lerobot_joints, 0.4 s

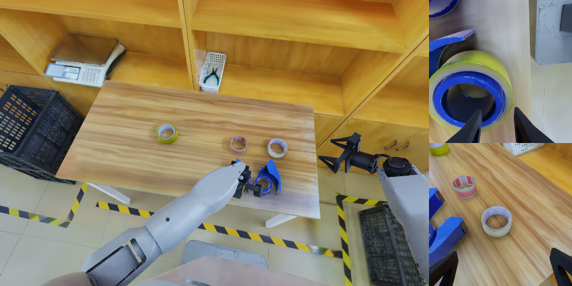R joints -4 -38 15 77 -14 -3 53, 574 -285 213, 45 74 -50, 86 -51 0, 90. L joints 3 16 -41 -88 -70 32 78, 388 40 74, -1 0 -100, -99 10 1, 31. Torso joints -78. Base. Head 11 63. Camera 147 72 946, 45 9 -89, 20 -98 0
{"right_j1.pos": -3.7, "right_j2.pos": -37.7, "right_j3.pos": 14.7, "right_j4.pos": 77.2, "right_j5.pos": -14.3, "right_j6.pos": -2.5, "right_j7.pos": 52.6, "right_grip.pos": 100, "left_j1.pos": 3.4, "left_j2.pos": 16.1, "left_j3.pos": -40.7, "left_j4.pos": -87.6, "left_j5.pos": -69.6, "left_j6.pos": 32.3, "left_j7.pos": 78.5, "left_grip.pos": 35, "t1.pos": -77.7, "forward.pos": 0.0, "left.pos": 0.0, "turn_left.pos": 0.0, "pan.pos": 11.4, "tilt.pos": 63.2}

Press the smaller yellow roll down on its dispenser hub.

{"right_j1.pos": -3.7, "right_j2.pos": -37.7, "right_j3.pos": 14.7, "right_j4.pos": 77.2, "right_j5.pos": -14.3, "right_j6.pos": -2.5, "right_j7.pos": 52.6, "right_grip.pos": 100, "left_j1.pos": 4.0, "left_j2.pos": 15.5, "left_j3.pos": -40.6, "left_j4.pos": -85.3, "left_j5.pos": -69.1, "left_j6.pos": 31.4, "left_j7.pos": 77.3, "left_grip.pos": 35, "t1.pos": -77.7, "forward.pos": 0.0, "left.pos": 0.0, "turn_left.pos": 0.0, "pan.pos": 11.4, "tilt.pos": 63.3}
